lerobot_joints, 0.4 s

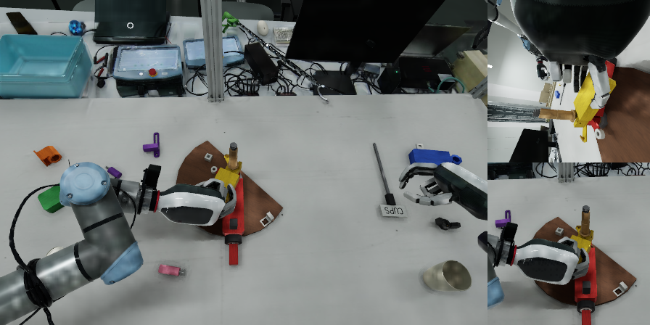R joints 40 -116 127 -193 -66 -37, 460 -505 226, 16 97 -20, 95 -21 -24, 38, tips -29 109 192, -30 162 193, -52 159 185, -19 106 114, -62 116 85. L joints -35 -128 -94 12 123 196, 514 -11 121, 46 -23 -86, 45 89 0, 63, tips -66 -92 182, -64 -173 186, -84 -159 173, -37 -102 119, -79 -117 77. Camera 186 -29 844, 50 -7 -86, -6 -100 5
{"right_j1.pos": 40.3, "right_j2.pos": -115.8, "right_j3.pos": 127.0, "right_j4.pos": -193.5, "right_j5.pos": -66.5, "right_j6.pos": -37.1, "right_grip.pos": 36, "right_thumb_x.pos": -29.3, "right_thumb_y.pos": 109.1, "right_thumb_z.pos": 191.7, "right_index_x.pos": -30.0, "right_index_y.pos": 162.0, "right_index_z.pos": 192.8, "right_middle_x.pos": -51.5, "right_middle_y.pos": 159.3, "right_middle_z.pos": 185.0, "right_ring_x.pos": -18.6, "right_ring_y.pos": 106.0, "right_ring_z.pos": 113.9, "right_little_x.pos": -62.2, "right_little_y.pos": 116.1, "right_little_z.pos": 84.8, "left_j1.pos": -34.8, "left_j2.pos": -127.5, "left_j3.pos": -93.9, "left_j4.pos": 12.3, "left_j5.pos": 123.1, "left_j6.pos": 196.2, "left_grip.pos": 60, "left_thumb_x.pos": -65.8, "left_thumb_y.pos": -91.8, "left_thumb_z.pos": 182.2, "left_index_x.pos": -64.0, "left_index_y.pos": -173.2, "left_index_z.pos": 185.6, "left_middle_x.pos": -83.7, "left_middle_y.pos": -159.0, "left_middle_z.pos": 172.9, "left_ring_x.pos": -37.0, "left_ring_y.pos": -101.9, "left_ring_z.pos": 119.1, "left_little_x.pos": -79.5, "left_little_y.pos": -117.0, "left_little_z.pos": 76.9}

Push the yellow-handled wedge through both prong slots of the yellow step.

{"right_j1.pos": 40.3, "right_j2.pos": -115.8, "right_j3.pos": 127.0, "right_j4.pos": -193.5, "right_j5.pos": -66.5, "right_j6.pos": -37.1, "right_grip.pos": 40, "right_thumb_x.pos": -29.3, "right_thumb_y.pos": 109.5, "right_thumb_z.pos": 191.5, "right_index_x.pos": -30.0, "right_index_y.pos": 161.5, "right_index_z.pos": 192.5, "right_middle_x.pos": -51.5, "right_middle_y.pos": 159.2, "right_middle_z.pos": 184.9, "right_ring_x.pos": -18.5, "right_ring_y.pos": 106.1, "right_ring_z.pos": 113.8, "right_little_x.pos": -62.2, "right_little_y.pos": 116.1, "right_little_z.pos": 84.7, "left_j1.pos": -35.2, "left_j2.pos": -128.1, "left_j3.pos": -93.1, "left_j4.pos": 11.9, "left_j5.pos": 123.4, "left_j6.pos": 196.0, "left_grip.pos": 16, "left_thumb_x.pos": -65.7, "left_thumb_y.pos": -91.6, "left_thumb_z.pos": 182.3, "left_index_x.pos": -64.0, "left_index_y.pos": -172.6, "left_index_z.pos": 185.4, "left_middle_x.pos": -83.7, "left_middle_y.pos": -159.0, "left_middle_z.pos": 172.9, "left_ring_x.pos": -36.8, "left_ring_y.pos": -102.0, "left_ring_z.pos": 118.9, "left_little_x.pos": -79.5, "left_little_y.pos": -117.0, "left_little_z.pos": 76.9}
